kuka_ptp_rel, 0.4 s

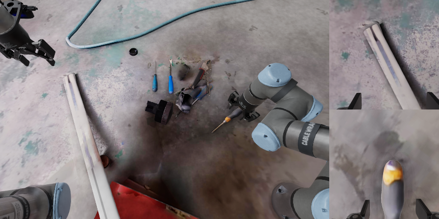R joints -47 -93 -135 -42 90 97, 373 -340 26, 0 0 -100, -82 -58 0, 66. L joints -82 -86 -103 -81 90 8, 470 431 260, 1 0 -100, 0 -100 0, 88. Camera 76 0 768, 39 -1 -92, -1 -100 1

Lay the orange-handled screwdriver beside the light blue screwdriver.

R: PTP_REL {A1 0.01, A2 -0.61, A3 -0.30, A4 0.96, A5 -0.01, A6 -0.56}
R: GRIP(25.2)
L: GRIP(87.2)
